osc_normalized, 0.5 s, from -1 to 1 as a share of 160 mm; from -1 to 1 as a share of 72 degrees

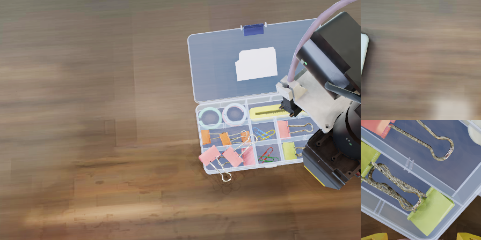R 219 -163 26, 7 6 -100, 63 -78 0, 37. L 270 354 321, 48 -1 -88, -1 -100 1, 94. Camera 12 17 707, 37 1 -93, -7 -100 -4

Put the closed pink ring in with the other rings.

[-0.010, -0.012, -0.019, 0.000, 0.000, 0.000, 0.20, 0.000, 0.000, 0.000, 0.000, 0.000, 0.000, -1.00]
